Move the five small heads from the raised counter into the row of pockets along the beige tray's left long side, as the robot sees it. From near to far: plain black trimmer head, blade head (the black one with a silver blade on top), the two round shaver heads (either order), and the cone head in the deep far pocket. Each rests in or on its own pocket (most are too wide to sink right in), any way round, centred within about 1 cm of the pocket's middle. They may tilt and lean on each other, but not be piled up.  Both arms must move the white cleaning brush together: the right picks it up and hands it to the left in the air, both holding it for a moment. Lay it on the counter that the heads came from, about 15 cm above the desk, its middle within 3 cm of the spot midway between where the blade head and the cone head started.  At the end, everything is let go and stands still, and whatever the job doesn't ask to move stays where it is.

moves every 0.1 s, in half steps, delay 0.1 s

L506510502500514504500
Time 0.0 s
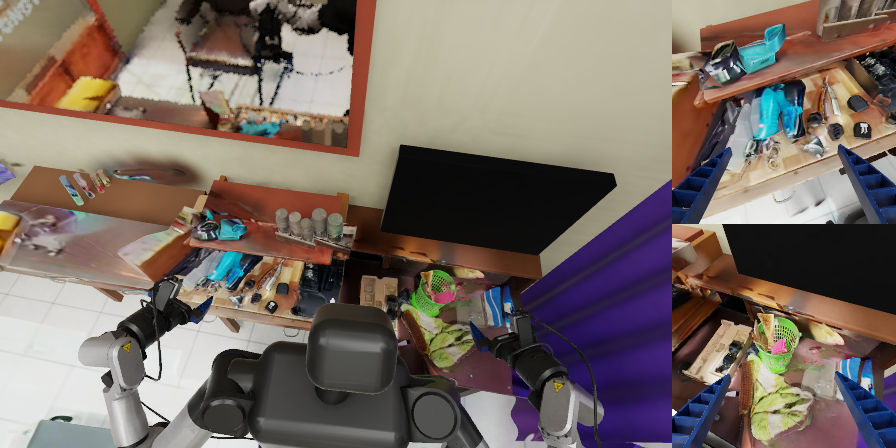C560 R614757325478559578596501527102e601720212 L407758344536558573589502455102e400752243

L512518504502528510500
L520530510502546516486e466466521
L526540512502560520486e453452533
L526552510498566522483
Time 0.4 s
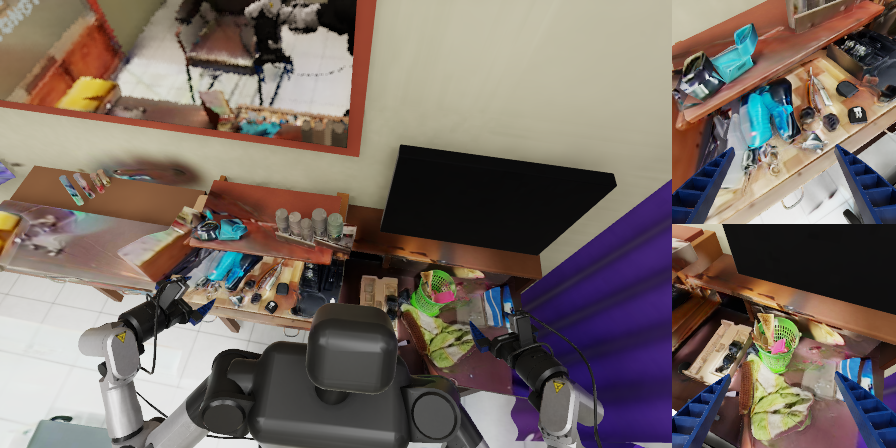C560 R614757325478559578596501527102e601720212 L410762345548561564573512433093e396749247

L528552510500570524489
L528548512502570524485e453448575
L528546512502570524489e455436577
L526550510500568524485
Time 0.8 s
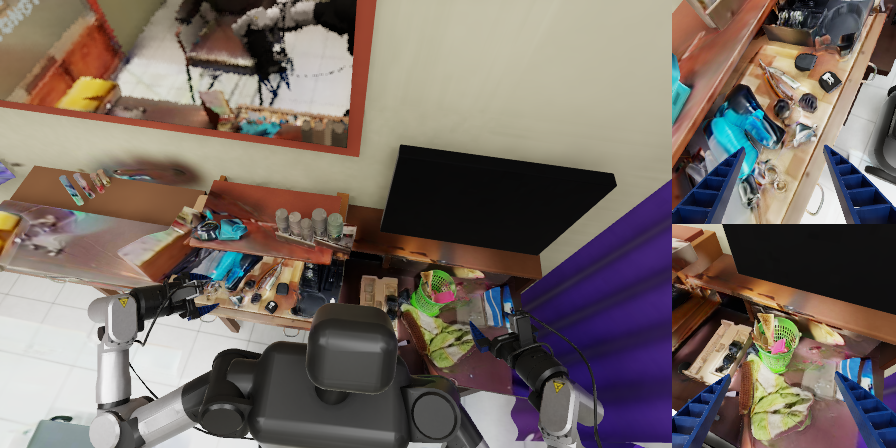C560 R614757325478559578596501527102e601720212 L416772347561570536528524407073e387740261

L528550512500570524489
L526548512502570524485e482434598
L524546512502568526490e490424596
L518542508500556524485
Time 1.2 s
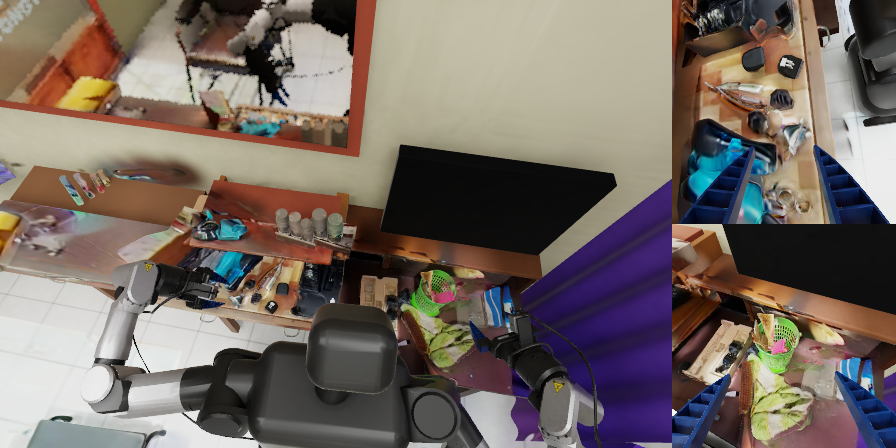C560 R614757325478559578596501527102e601720212 L421783350559581506474527407054e382729279

L516534508500548518490
L512524508500536514494e509476556
L510516508502526510500e509476542
L502508504502514506500
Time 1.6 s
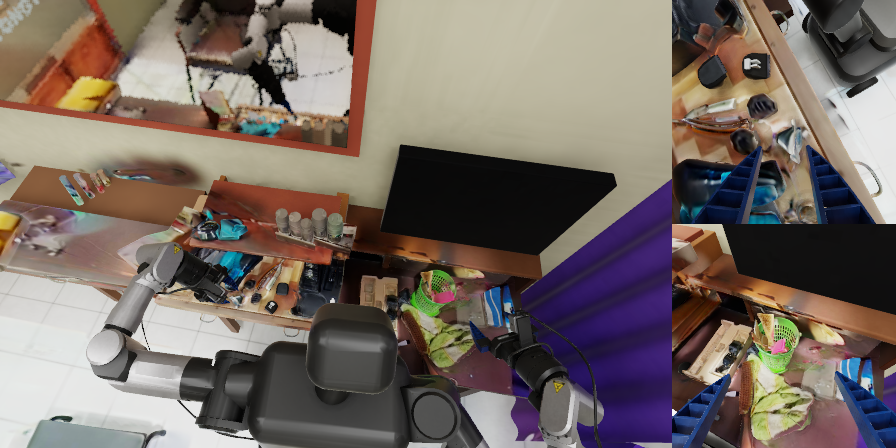C560 R614757325478559578596501527102e601720212 L425789351547587489441522422041e383723293

hold
hold
hold
hold
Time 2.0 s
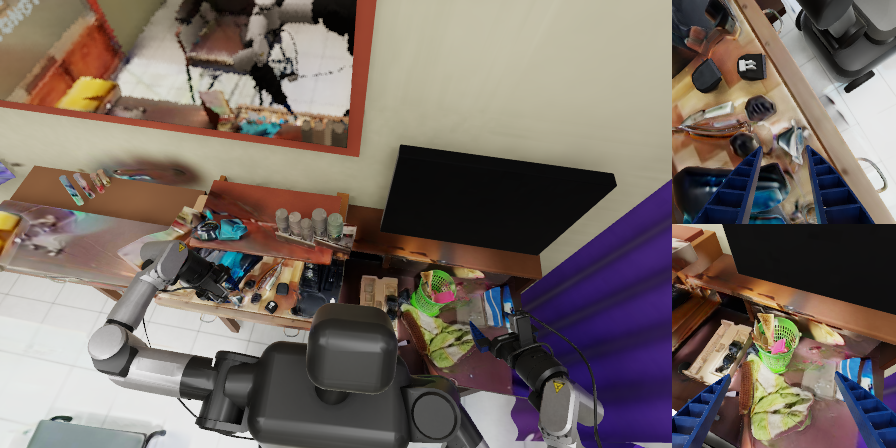C560 R614757325478559578596501527102e601720212 L425790351546588488440521423041e383720295

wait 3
L502506500504500512500
L504512500508500526500
L508516496513500540500
L508522494517500548500e504442508
L510526492515502542500e506468516
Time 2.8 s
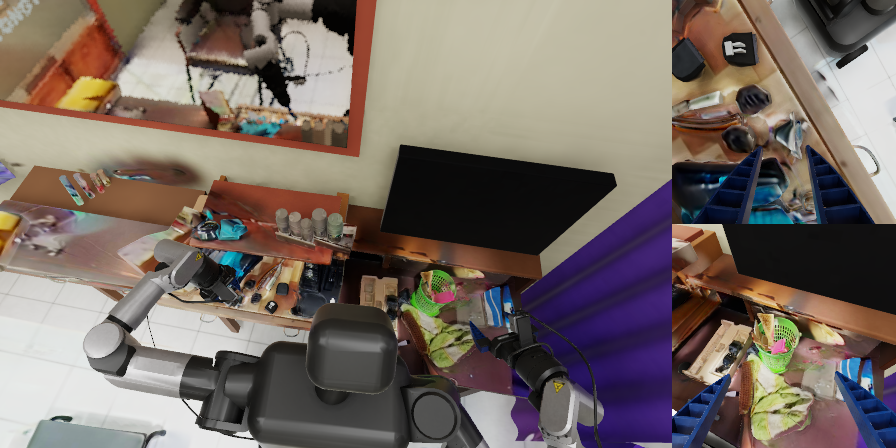C560 R614757325478559578596501527102e601720212 L425793352521598498437512423041e383716295

L508528494511504536500
L510528498506504518500
L514526500e504512512
L510518504e504504512
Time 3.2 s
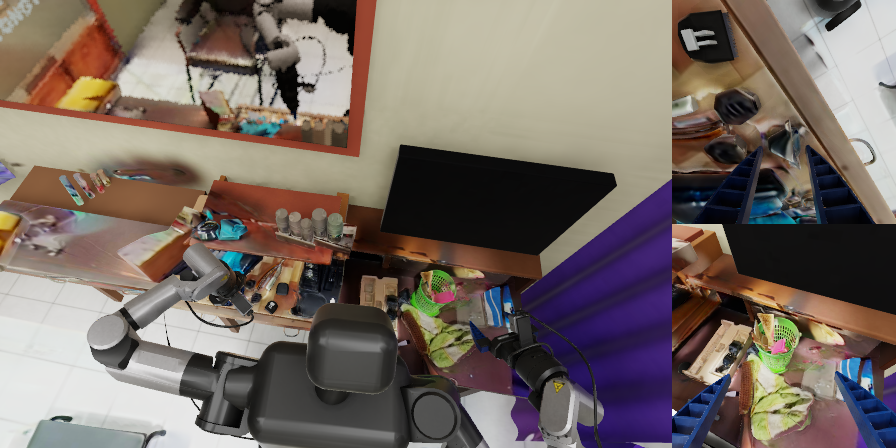C560 R614757325478559578596501527102e601720212 L426799351506600503434506425041e384716298

L508510508
L508510508
L504514500
L502510498500498500460
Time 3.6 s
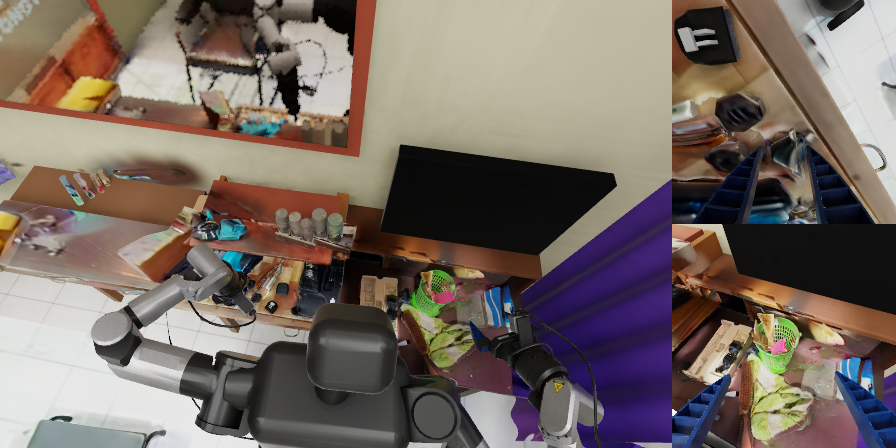C560 R614757325478559578596501527102e601720212 L427801353505600503434506425041e385717300

L502504498500498500460e502494504
L504502498498500500467e502492506
L504502496498500500468
L502502496498500500468
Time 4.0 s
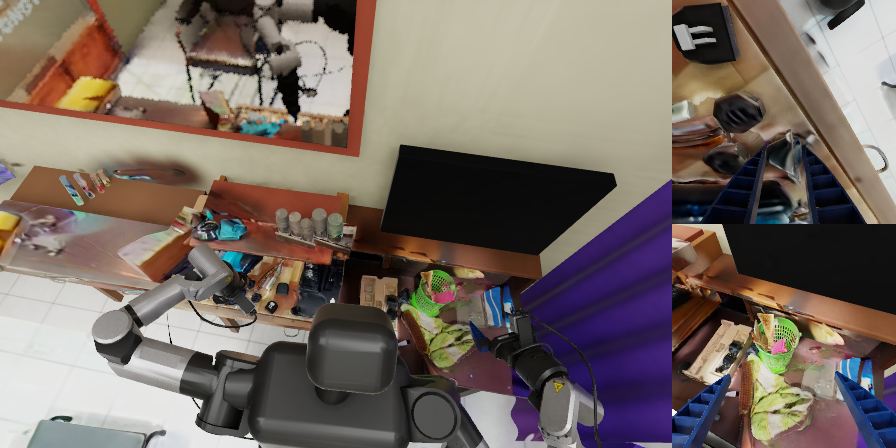C560 R614757325478559578596501527102e601720212 L427802353505600503434506425033e385716300

L502502496
L502502496
L502502496
L504502496
L504502496
L502502498
L502502498
L504502496
L504502496
L504502496
L504502496
L504502496
L504502496
L504478496
L502454496
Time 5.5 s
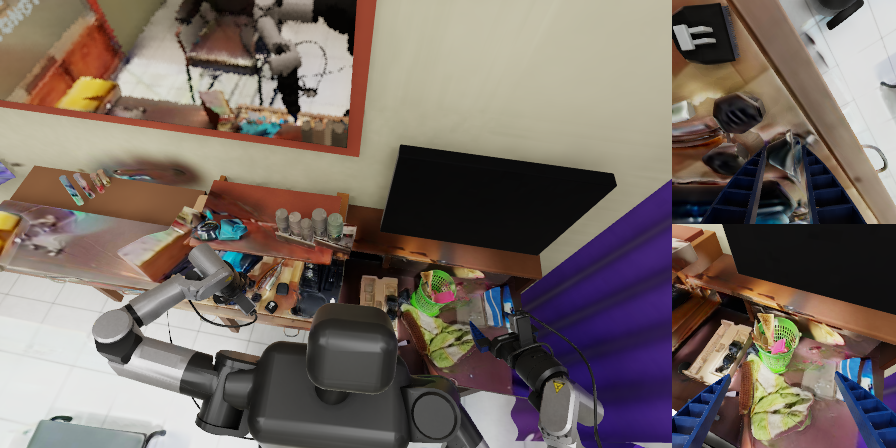C560 R614757325478559578596501527102e601720212 L427801352505600502434505425033e385716300

L520422504504500500490
L542406503506502498490
L588434509512504496490
L620468512514506496490
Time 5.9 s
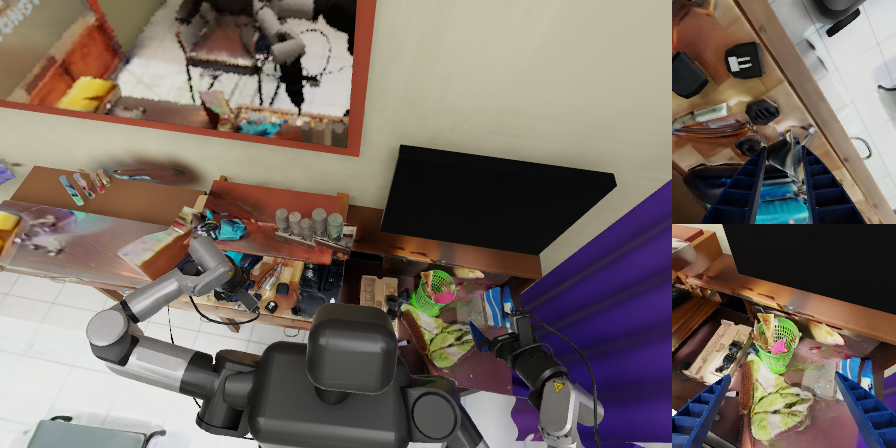C560 R614757325478559578596501527102e601720212 L434787351506600504435506424033e386712303

L644490506512510494490e545560589
L644494510512508494490e560530595
L644496508512510494490
L642496506514510494490
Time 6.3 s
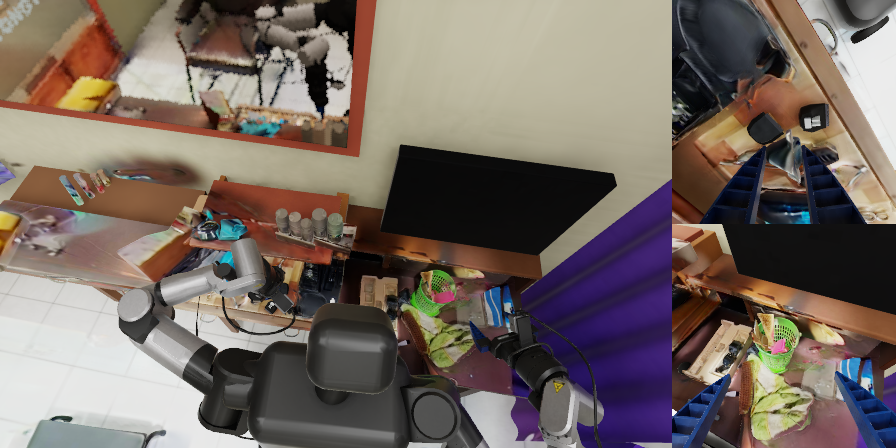C560 R614757325478559578596501527102e601720212 L462785353510599511433515427033e396721319

L642496506514510494490
L640496506512508496490e609488582
L640496506512506496490e619484572
L640496508512508496490
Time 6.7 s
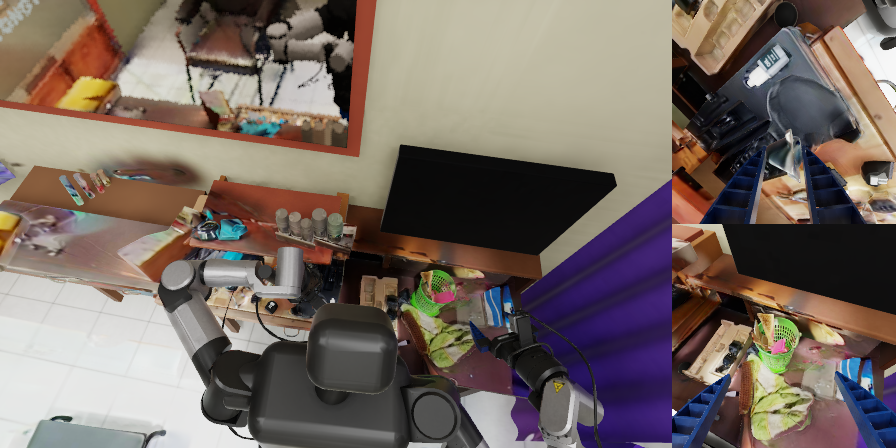C560 R614757325478559578596501527102e601720212 L491785353514597519431524432033e417722336

L642498508512508494490
L642502508512506494490
L630524518510506496490e618496518
L623546530510504496490e608498506
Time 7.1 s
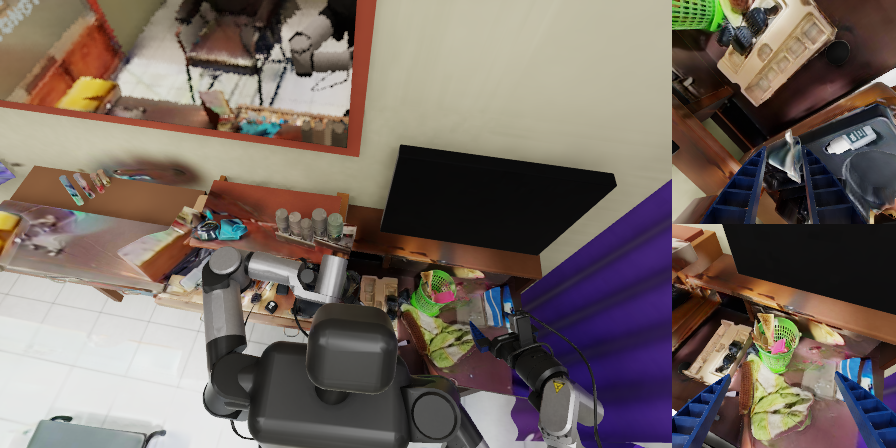C560 R614757325478559578596501527102e601720212 L523787355520594526428533438033e444724345

L587580549508502498490
L561604555
L529620562
L517620560
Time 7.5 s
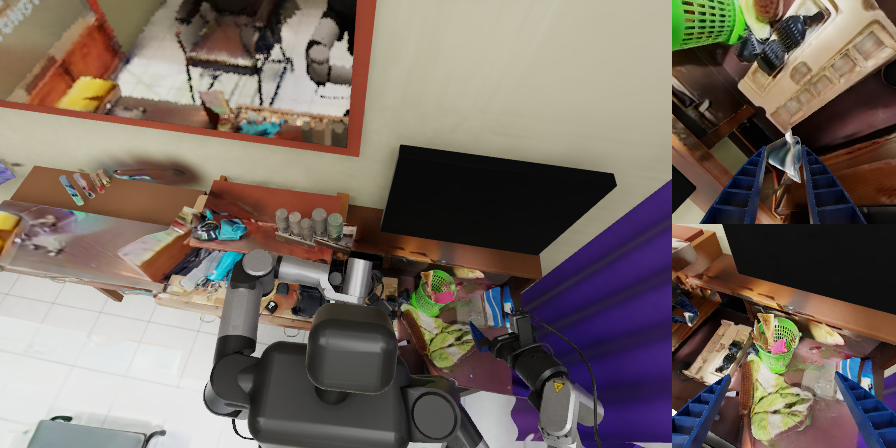C560 R614757325478559578596501527102e601720212 L537803365522593530428536441033e457729344

L505604552
L505588544
L505562532
L500542522
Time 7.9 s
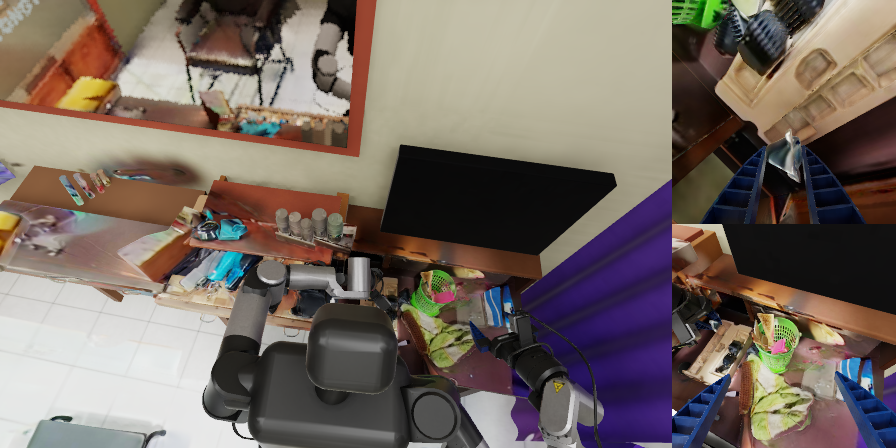C560 R614757325478559578596501527102e601720212 L539823375522593529428535441033e463739341

L500520512
L500506504
hold
hold
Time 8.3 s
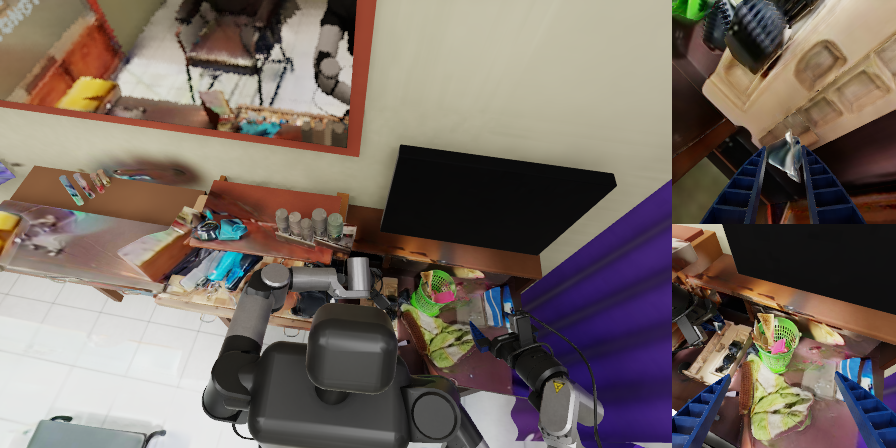C560 R614757325478559578596501527102e601720212 L539827376521593529428535440033e464741340

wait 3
L498510508502500500490
L498522512
L496528506
L498526502
L500524500
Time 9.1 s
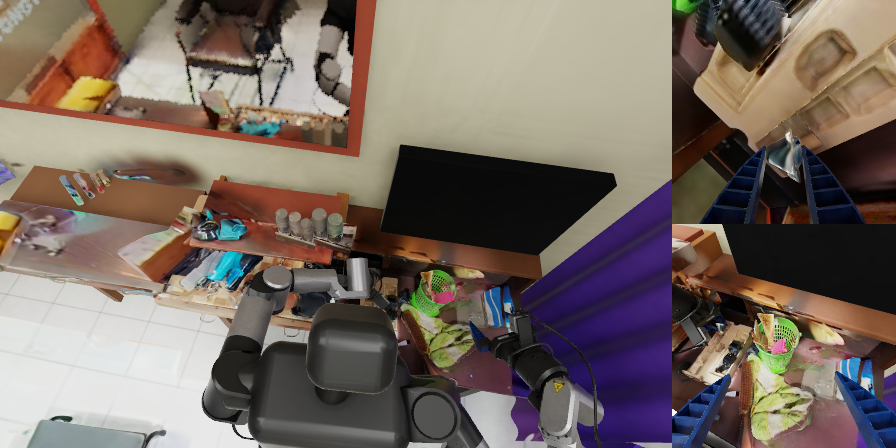C560 R614757325478559578596501527102e601720212 L539831378521593530428536441033e465743339

L498522500
L498514498500500502514
L498506498500500502506
hold
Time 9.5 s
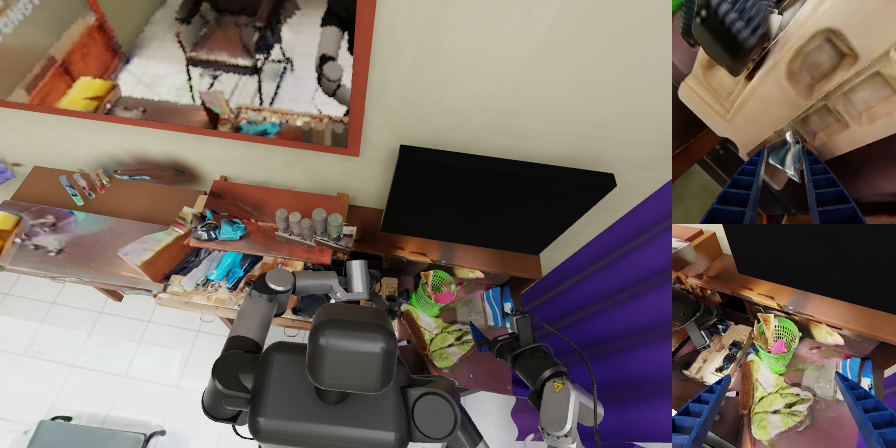C560 R614757325478559578596501527102e601720212 L539834378521593530428536440037e466745338

hold
hold
hold
hold
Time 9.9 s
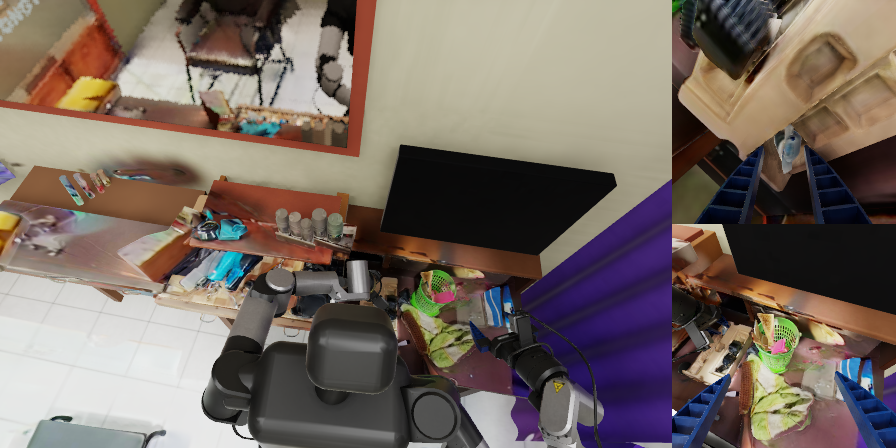C560 R614757325478559578596501527102e601720212 L539834378521593530428535441038e466744338

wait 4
L496480494
L492460488
L494424474
L493398458500500500500
L497380446498502502508
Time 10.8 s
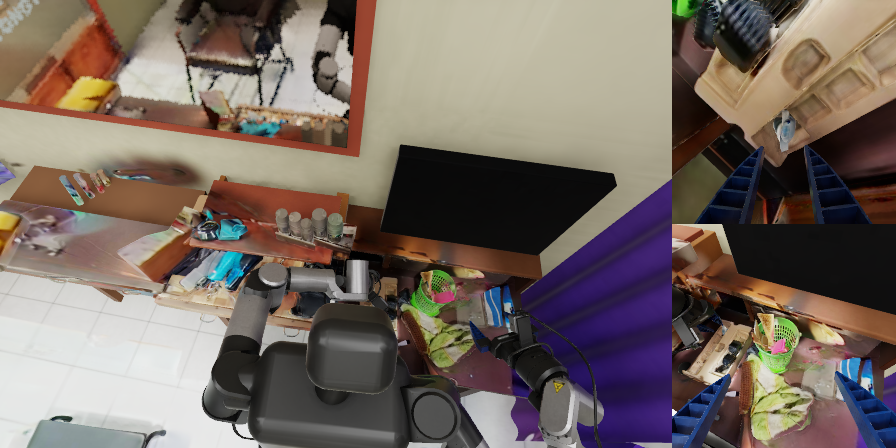C560 R614757325478559578596501527102e601720212 L537821372519593530428534440038e461738341

L497372442498502502508
L485372444498500500505
L471376446498500502500
L433400461496500506509
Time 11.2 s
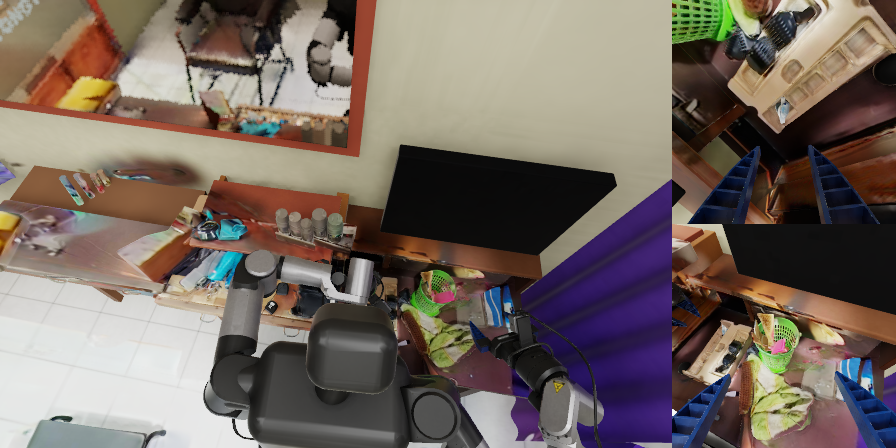C560 R614757325478559578596501527102e601720212 L532796360516595528427530439046e454725345

L404420472496502506508e420422505
L376458492496500508505e394436496
L366484506496500508500
L362504508494498508500
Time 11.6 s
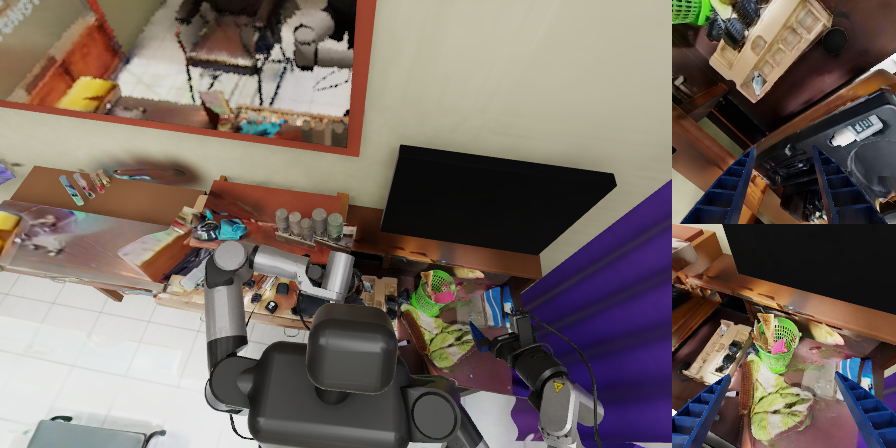C560 R614757325478559578596501527102e601720212 L509786358511596525425524439054e437714344

L362508508492498508500
L364508508492498508500e389470452
L362508510494496506500e393466442
L360508510494498508500
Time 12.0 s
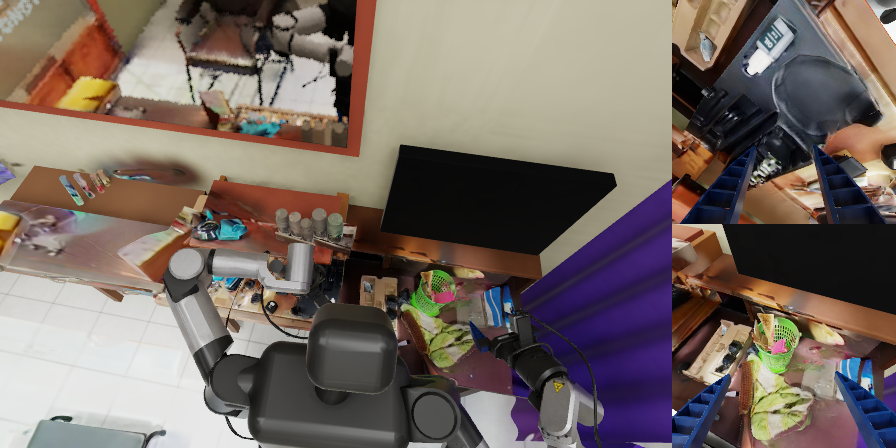C560 R614757325478559578596501527102e601720212 L484787360506598521424518438054e417710336

L360510508494496508500
L366510506494496508500
L368510506492498508500
L388508508494496506500
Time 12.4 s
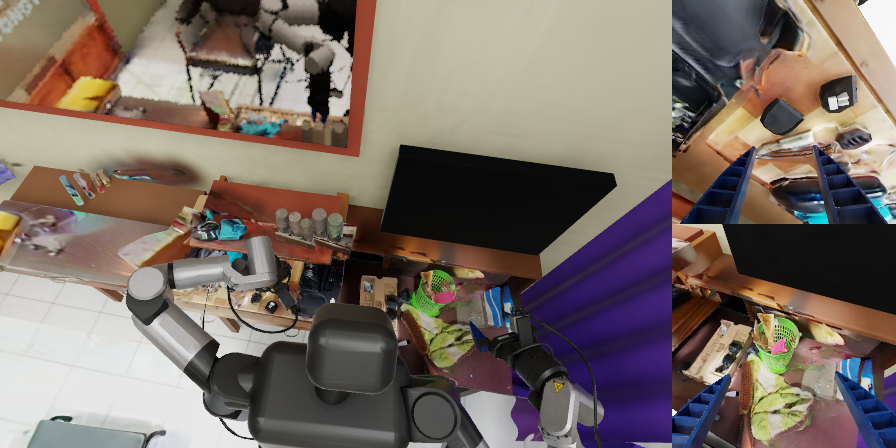C560 R614757325478559578596501527102e601720212 L452789362499599516422509438054e399705321

L406506506496494506500
L434504503
L452504503498498502500
L476502500
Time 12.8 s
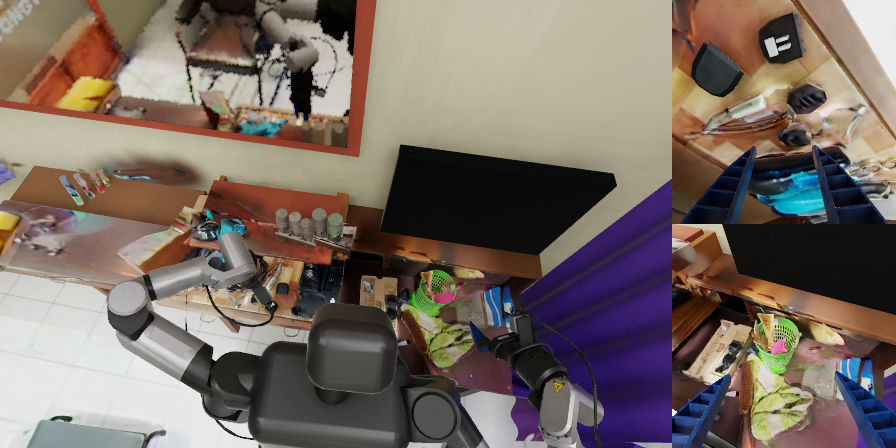C560 R614757325478559578596501527102e601720212 L437790363495599514423505436054e393703314

L494502498
hold
hold
L496518504
L490538508500502500500
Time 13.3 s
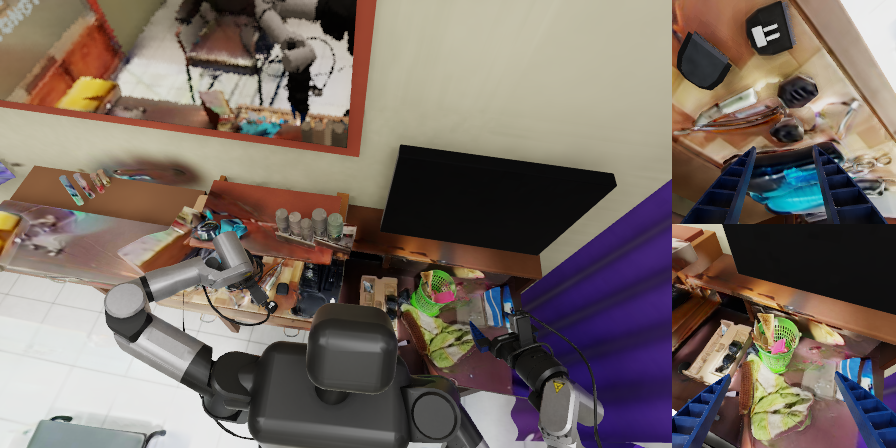C560 R614757325478559578596501527102e601720212 L436791364495599514424506436054e392704313

L490546506
L494546504
L498540504
L498534502
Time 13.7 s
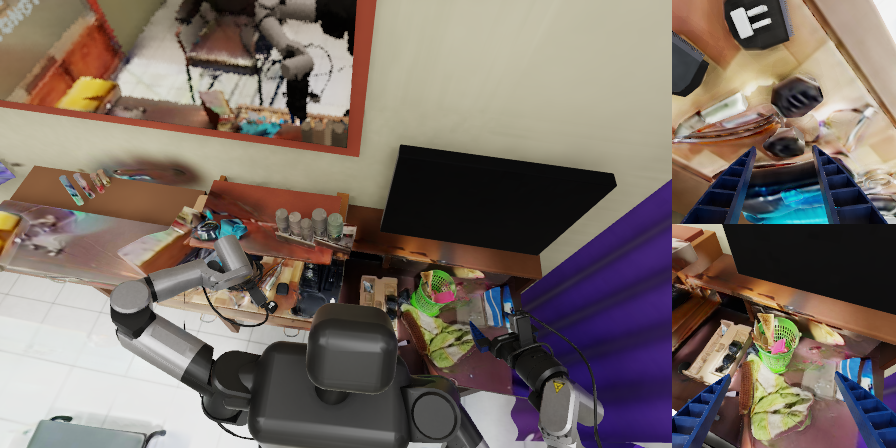C560 R614757325478559578596501527102e601720212 L435800365495599514423505437054e393706314

L500518502498500500460
L500506500498500500460
L502500500500502498460
L502500500500500498460
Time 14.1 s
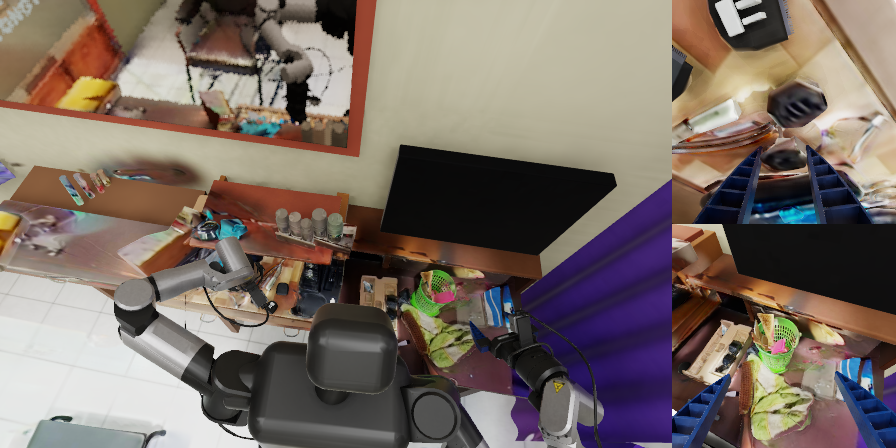C560 R614757325478559578596501527102e601720212 L434802365495599514423505437041e393708315

L502500500500500500460
L502500500500500500460
L502500500
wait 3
L502480496
L504458494
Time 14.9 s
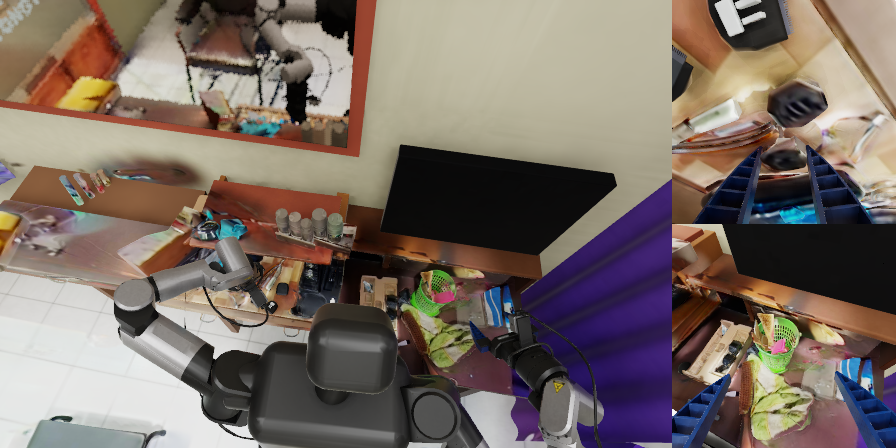C560 R614757325478559578596501527102e601720212 L435802365495599514423505437041e393707315

L516428492502498498490
L530410490
L570428491502494494490
L606456492502490490490
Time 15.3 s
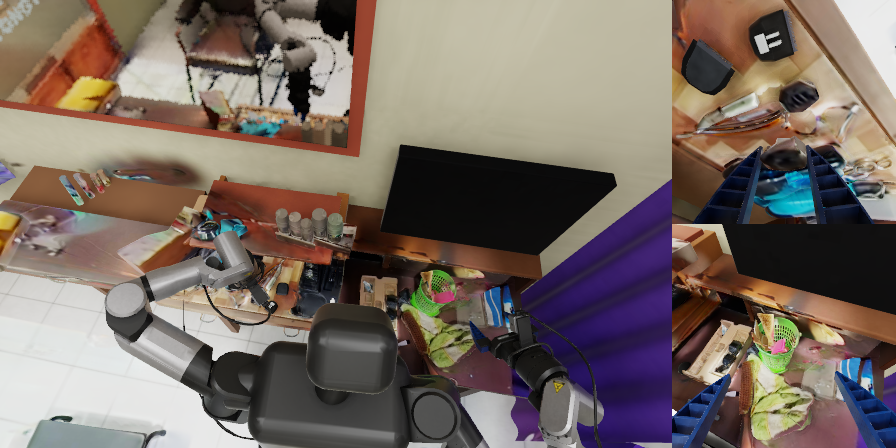C560 R614757325478559578596501527102e601720212 L439788362496599513425506435041e394703314

L628482488502490490490
L632492490502490490490
L634498490502490488490
L634498492502488488490
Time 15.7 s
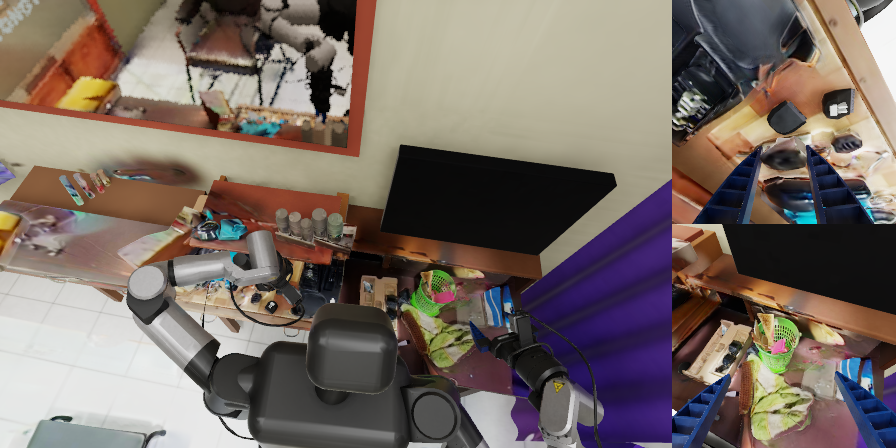C560 R614757325478559578596501527102e601720212 L468785360503599514433513426041e406705328

L632496492502490490490
L632496492502490490490
L632496492502488490490
L632496492502488488490
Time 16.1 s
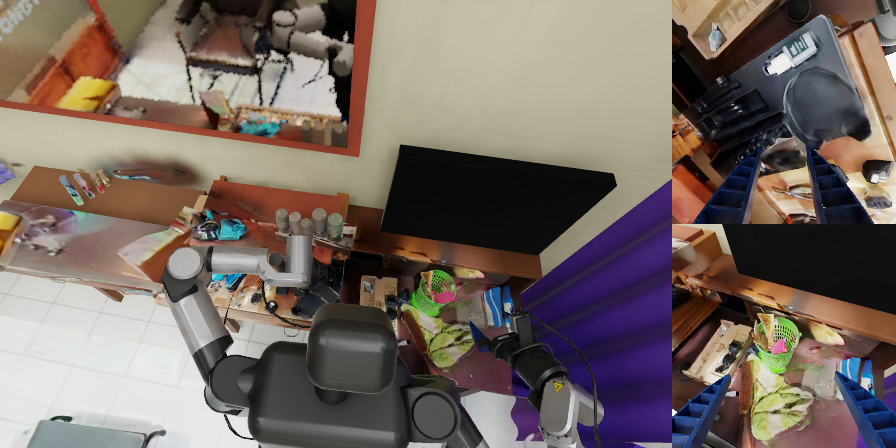C560 R614757325478559578596501527102e601720212 L492785358509599515441517421041e422708339

L632498492504488488490e608492528
L632500492502488488490e612488520
L624520498502490492490
L622538504502488492490
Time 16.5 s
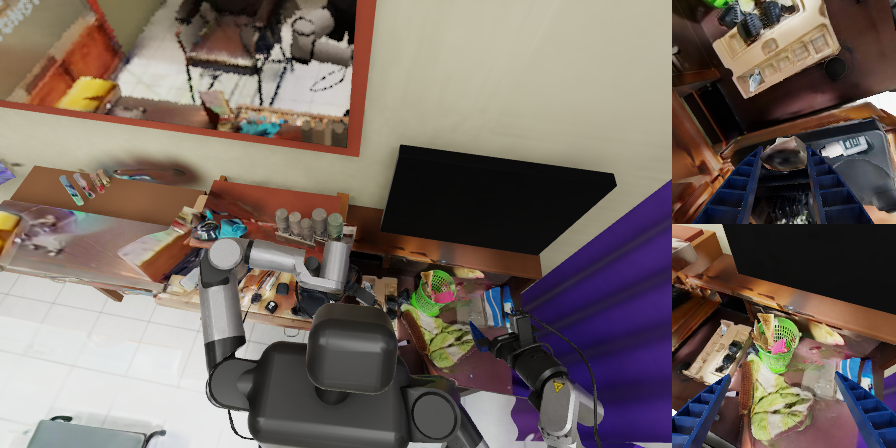C560 R614757325478559578596501527102e601720212 L522786356516597517452523415041e446710345

L596574512502492494490
L572598523502494494490
L536616527
L518618528
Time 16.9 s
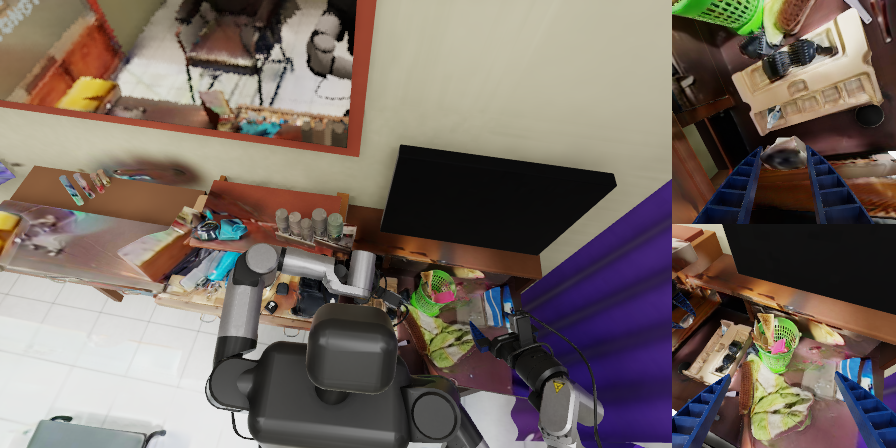C560 R614757325478559578596501527102e601720212 L538804360520596520457526414041e461720345

L504604526
L502586520
L502558516
L502542510
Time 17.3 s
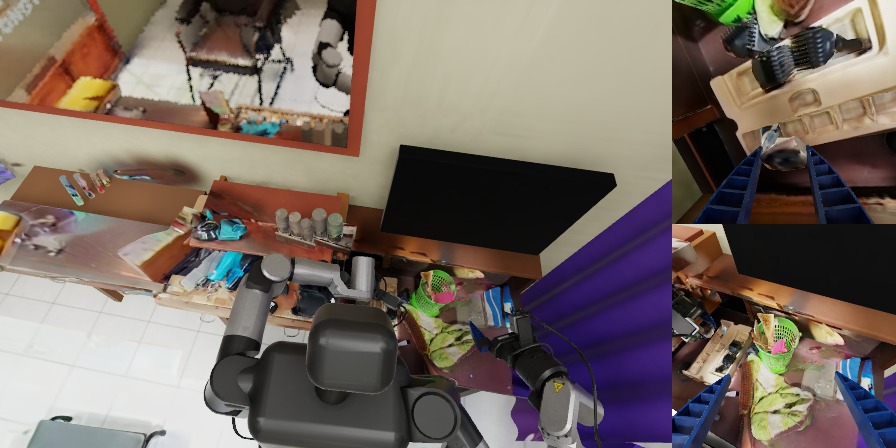C560 R614757325478559578596501527102e601720212 L539821365519596519457526413041e465730343

L502520506
L500506502
hold
hold
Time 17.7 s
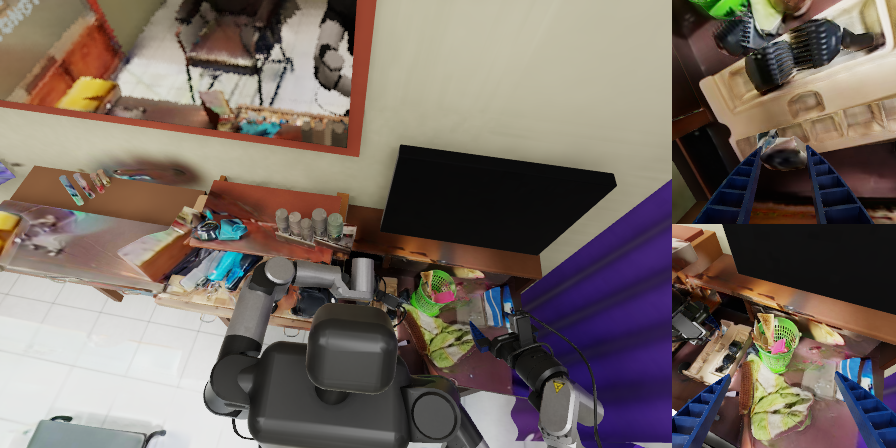C560 R614757325478559578596501527102e601720212 L540824365519596519457526413041e467733342

L498512506
L498524510
L496530506
L498528502
L498524500
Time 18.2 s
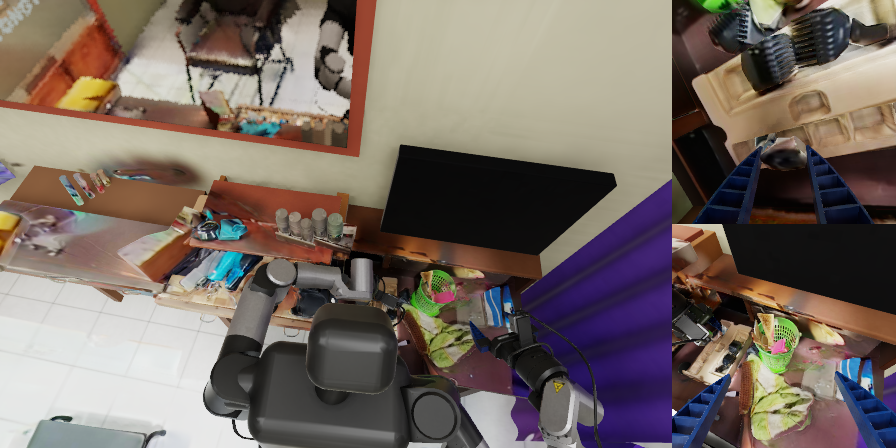C560 R614757325478559578596501527102e601720212 L540828367519596519457526413041e467735341

L498522500
L500514500500500502514
L500506500500500502506
hold
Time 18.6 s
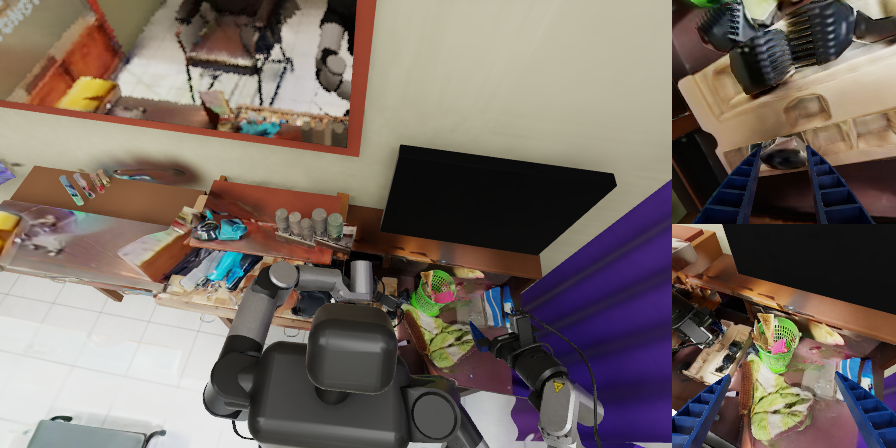C560 R614757325478559578596501527102e601720212 L540831367519596519457526413048e468737340

hold
hold
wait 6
L496480496
L492462492
